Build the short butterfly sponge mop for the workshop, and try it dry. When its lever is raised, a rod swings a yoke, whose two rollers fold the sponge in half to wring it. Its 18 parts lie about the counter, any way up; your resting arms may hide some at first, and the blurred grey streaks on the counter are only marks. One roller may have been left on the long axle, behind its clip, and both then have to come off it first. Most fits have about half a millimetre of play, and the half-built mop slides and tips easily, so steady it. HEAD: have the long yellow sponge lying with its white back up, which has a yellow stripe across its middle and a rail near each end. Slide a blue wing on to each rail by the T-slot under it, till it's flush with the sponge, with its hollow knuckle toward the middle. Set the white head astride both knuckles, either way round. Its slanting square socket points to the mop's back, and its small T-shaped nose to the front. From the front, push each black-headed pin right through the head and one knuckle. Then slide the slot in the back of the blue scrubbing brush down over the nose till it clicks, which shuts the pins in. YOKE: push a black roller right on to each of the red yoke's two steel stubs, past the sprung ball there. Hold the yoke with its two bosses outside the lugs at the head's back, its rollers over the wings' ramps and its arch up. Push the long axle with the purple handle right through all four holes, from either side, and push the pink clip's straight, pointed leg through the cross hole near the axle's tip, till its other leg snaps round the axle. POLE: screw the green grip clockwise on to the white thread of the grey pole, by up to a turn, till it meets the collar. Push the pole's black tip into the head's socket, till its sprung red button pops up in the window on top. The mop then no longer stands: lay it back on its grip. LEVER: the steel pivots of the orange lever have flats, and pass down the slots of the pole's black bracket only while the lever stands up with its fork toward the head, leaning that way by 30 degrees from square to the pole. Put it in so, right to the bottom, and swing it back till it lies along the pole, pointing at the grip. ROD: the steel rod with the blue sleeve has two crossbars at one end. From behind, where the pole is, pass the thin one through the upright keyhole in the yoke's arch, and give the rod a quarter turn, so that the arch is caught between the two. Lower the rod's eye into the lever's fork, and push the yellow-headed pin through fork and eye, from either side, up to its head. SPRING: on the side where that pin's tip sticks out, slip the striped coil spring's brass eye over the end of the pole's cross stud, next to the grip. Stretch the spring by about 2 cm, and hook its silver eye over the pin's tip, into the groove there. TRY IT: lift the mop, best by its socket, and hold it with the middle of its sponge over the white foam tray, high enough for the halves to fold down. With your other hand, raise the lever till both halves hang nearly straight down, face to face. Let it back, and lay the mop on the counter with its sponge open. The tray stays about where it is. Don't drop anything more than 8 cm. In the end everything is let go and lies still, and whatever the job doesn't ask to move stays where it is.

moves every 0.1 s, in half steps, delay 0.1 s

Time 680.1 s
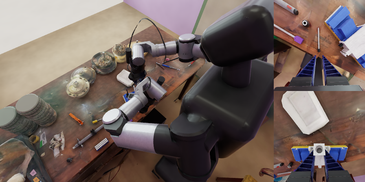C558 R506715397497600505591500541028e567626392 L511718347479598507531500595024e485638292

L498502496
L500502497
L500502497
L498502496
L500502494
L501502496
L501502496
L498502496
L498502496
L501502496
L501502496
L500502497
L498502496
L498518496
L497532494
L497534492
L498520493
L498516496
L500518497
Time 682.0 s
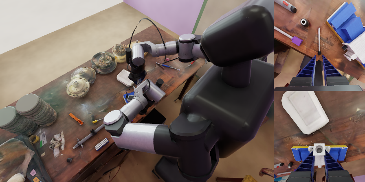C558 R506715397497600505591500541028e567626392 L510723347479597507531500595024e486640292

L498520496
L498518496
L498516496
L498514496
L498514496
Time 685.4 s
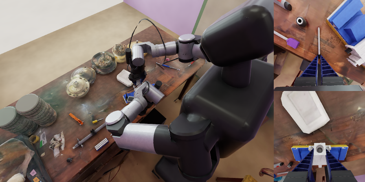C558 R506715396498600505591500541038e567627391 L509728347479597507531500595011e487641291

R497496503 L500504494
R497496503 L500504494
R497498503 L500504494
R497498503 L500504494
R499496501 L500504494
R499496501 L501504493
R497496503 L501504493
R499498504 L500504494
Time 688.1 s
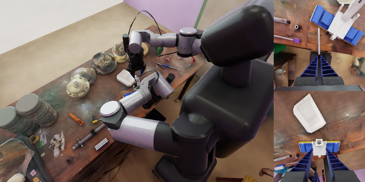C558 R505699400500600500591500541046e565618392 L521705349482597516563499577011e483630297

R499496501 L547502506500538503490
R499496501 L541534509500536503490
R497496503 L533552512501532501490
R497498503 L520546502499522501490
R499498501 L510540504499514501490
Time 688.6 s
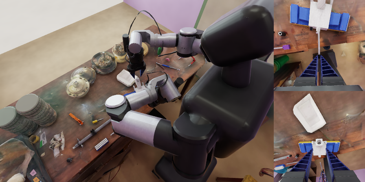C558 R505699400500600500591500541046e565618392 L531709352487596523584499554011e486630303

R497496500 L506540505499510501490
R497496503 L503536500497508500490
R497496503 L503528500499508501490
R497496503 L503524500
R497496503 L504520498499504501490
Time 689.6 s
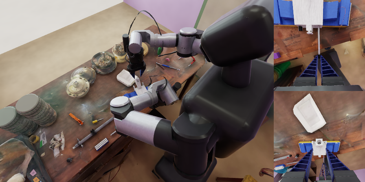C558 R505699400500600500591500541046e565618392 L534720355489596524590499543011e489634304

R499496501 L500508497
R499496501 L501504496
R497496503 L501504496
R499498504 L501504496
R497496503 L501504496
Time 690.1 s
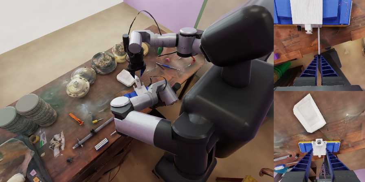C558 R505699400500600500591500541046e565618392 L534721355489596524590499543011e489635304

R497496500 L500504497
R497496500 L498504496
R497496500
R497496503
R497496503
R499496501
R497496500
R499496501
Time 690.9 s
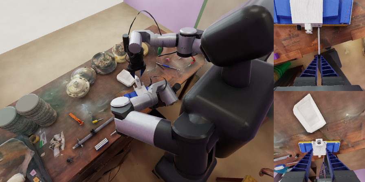C558 R505699400500600500591500541046e565618392 L534722354489597524590499543011e489635304

R497496503
R497498503
R497498503
R497496500
R499496501
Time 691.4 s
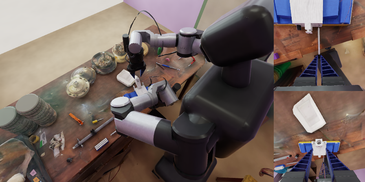C558 R505699400500600500591500541046e565618392 L534722354489597524590500543011e489635304

R497496503
R499496504
R497496503
R497496503
R497496503
R499496501
R499496501
R497496503
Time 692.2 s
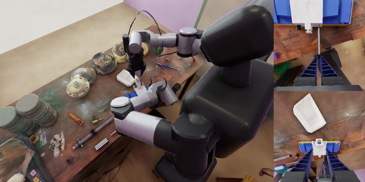C558 R505699400500600500591500541046e565618392 L534722354489597524590500543011e489635304

R499498504
R497496503
R499496501
R497514500
R497526497501502501500
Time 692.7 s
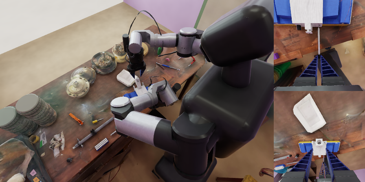C558 R504700400500600500591500541046e565618392 L534722354489597524590500543011e489635304

R500530497
R500516500
R499514501
R497514503
R499514501
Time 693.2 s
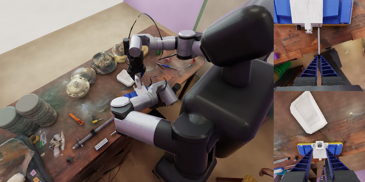C558 R504705399499600500591500540046e564621391 L534722354489597524590500543011e489635304

R499512504
R499512504
R500506503
R499506501
R497508503
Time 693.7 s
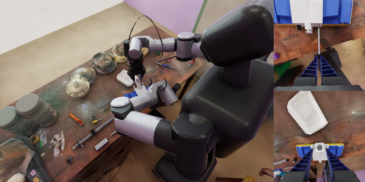C558 R504708399500600500591500540046e563622389 L534722354489597524590500543011e489635304

R499506504501500501460
R500500503501500501460
R499498504500500500469
R499498504500500500474
R499498504503500500474
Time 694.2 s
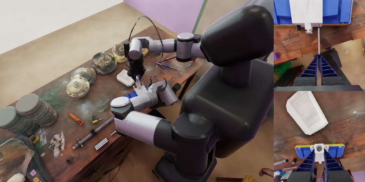C558 R504710399499600500591501541028e563623389 L534722354489597524590500543011e489635304

R497498503501500501474
R499498504
R499498504
R499498504
R499498504
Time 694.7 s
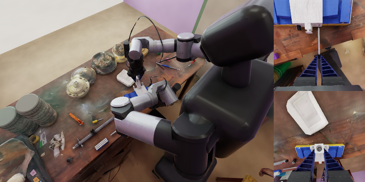C558 R504710399499600500591501541028e563623389 L534722354489597524591500543011e489635304

R499498504
R499498504
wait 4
L502498504500502503490
L503496508502504504490
L502498510
L499500504
hold
hold
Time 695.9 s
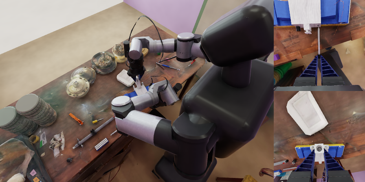C558 R504709400499600501591501540028e564623389 L534722355488596525591501541011e490635305

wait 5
L499498501499498499490
L496498504497496497490
L496498510
L495498511
L496498513
L495496514501500501490
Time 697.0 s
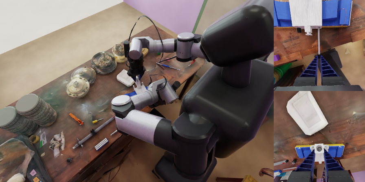C558 R504709400499600501591501540028e564623389 L533722356488597523591501542011e490635306

L498496511
L496498510500498503490
L492498514
L492496517499500504490
L492496517
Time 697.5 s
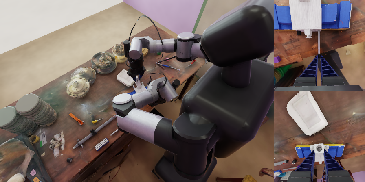C558 R504709400499600501591501540028e564622389 L532722359487596523590503542011e491634307

L495498511
L493498513500498503490
L492496517
L491496519500500503490
L491496519
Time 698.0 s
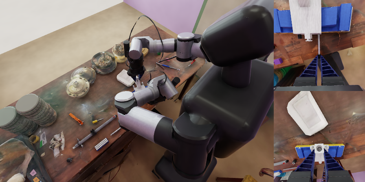C558 R504709400499600501591501540028e564622389 L531722362484596521590505542011e493634310

L493498516499498504490
L493498516
L493498516499500501490
L493498516499500501490
L493498516499500504490
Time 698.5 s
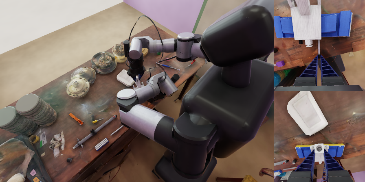C558 R504709400499600501591501540028e564622389 L529722365482596520590508542011e495633312

L493498516
L493498516500500503490
L492496517500498503490
L493496516499498504490
L492496517
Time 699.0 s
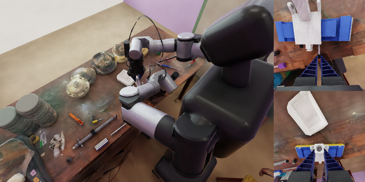C558 R504709400499600501591501540028e564622389 L528722368479596519590512542011e497633315

L492496517500500503490
L492496517
L492496517500500503490
L492496517499500504490
L492496517
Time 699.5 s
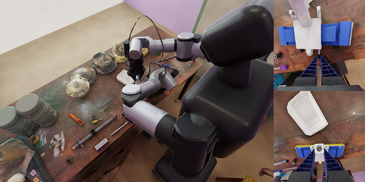C558 R504709400499600501591501540028e564622389 L526722372476595518590515542011e500632317

L492496517500498503490
L492496517
L492496517499500501490
L493496516
L495496514
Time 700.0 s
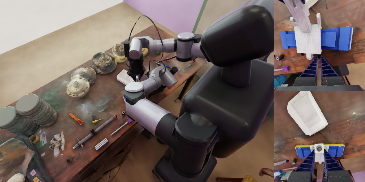C558 R504709400499600501591501540028e564622389 L524721375474595516589517542011e502631320

L495494514
L496494510
L497494509
L499496507
L497496506
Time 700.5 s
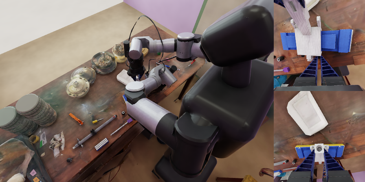C558 R504709400499600501591501540028e564622389 L524721376474595516589517542011e503631320

L499496504
L499496504
L499496504
L499496504
L499496504
L499496504501500501514
L499496504501500501508
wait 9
L511496480503500494500
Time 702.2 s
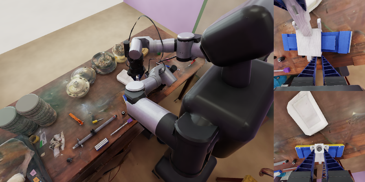C558 R504709400499600501591501540028e564622389 L523721377473595517589518542018e502631319

L518490460505500489500
L518480448508500477500
L515466451512500470500
L494468445505498474500
L481476438497498483500
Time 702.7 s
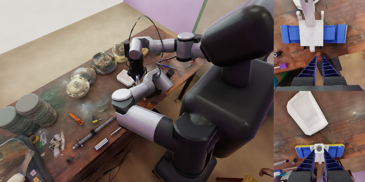C558 R504709400499600500591501540028e564622389 L525715368488597523590500544018e490629308

L479484453495498490500
L473490456494496492507e473498453
L460492449493496493507e473496447
L453492445489494495500
L454494449489496495517
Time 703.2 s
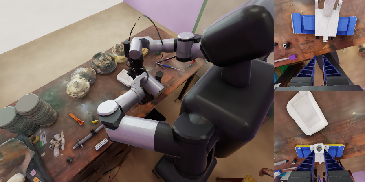C558 R504709400499600501591501540028e564622389 L517711355496598518588495547024e480626294

L450494451491496495517
L449496449491494495509
L450498451491494495517
L449498452491496495516e487492447
L447498451493496496509e491494448
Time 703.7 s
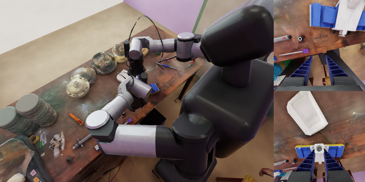C558 R504709400499600501591501540028e564622389 L503709342500599510586495550052e474621282

L446500452493494496517
L446502452491494495516
L445502454491494495509
L445504454490494496517
L445504454490494496516
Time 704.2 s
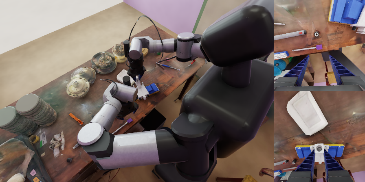C558 R504709400499600501591501540028e564622389 L489709331503600503584496553076e472617271

L445504454491494495508
L443506452493494496513
L443508452493494496513
L445508454491494495507
L443510452490492496500e504510484
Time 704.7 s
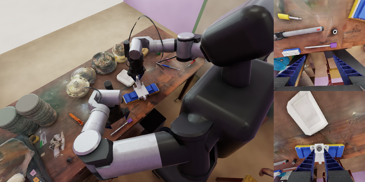C558 R504709400499600501591501540028e564622389 L475710319507600497582496556099e472615264

L443512452490492496500e504514487
L446514452491494495500
L449514452491494495500
L449516452489492495500
L455518455490492493500
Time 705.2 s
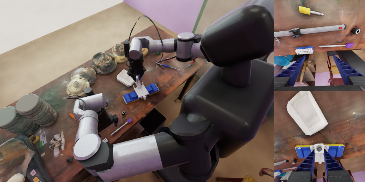C558 R504709400499600501591501540028e564622389 L460713308511599489580498560099e472617263

L471512470494496497500
L478512474494496497500
L482514472493496496500
L481514471493496496500
L485512478496498496500
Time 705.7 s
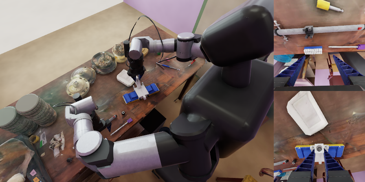C558 R504709400499600501591501540028e564622389 L452716301514598484577499563099e473619265

L488510483
L490508485496498499500
L494508486
L494506486497498497500
L492506485
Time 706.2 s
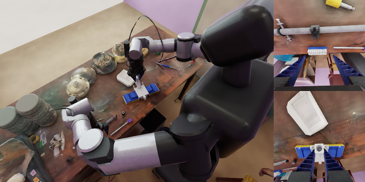C558 R504709400499600501591501540028e564622389 L449717297516597482577500564099e473621268

L493506488497498497500
L497504492
L501502496
L503502497
L503502497
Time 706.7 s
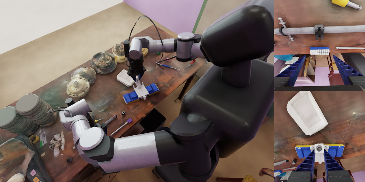C558 R504709400499600501591501540028e564622389 L448718296517597481576500565099e473622269

L503502497
L504502496
L504502496
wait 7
L505514494501500501500
L508526491
L511528488500500503500
